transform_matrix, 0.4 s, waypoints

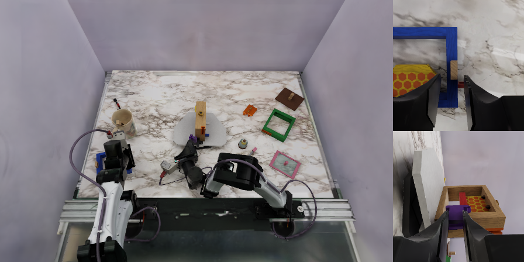R 271 72 77, 94 34 1, -1 -1 100, 20. L 204 346 57, 69 17 -70, 24 -97 0, 31. Camera -162 46 951, 50 -1 -87, -1 -100 1
right matrix: -0.336 -0.009 0.942 0.271 0.942 -0.009 0.336 0.072 0.006 1.000 0.012 0.077; gripper: 0.020
left matrix: 0.683 0.240 0.690 0.204 0.172 -0.971 0.167 0.346 0.710 0.005 -0.705 0.057; gripper: 0.031

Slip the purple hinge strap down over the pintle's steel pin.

right matrix: -0.331 -0.009 0.943 0.272 0.943 -0.011 0.331 0.073 0.007 1.000 0.012 0.078; gripper: 0.036
left matrix: 0.684 0.240 0.689 0.204 0.172 -0.971 0.167 0.346 0.709 0.004 -0.705 0.057; gripper: 0.032
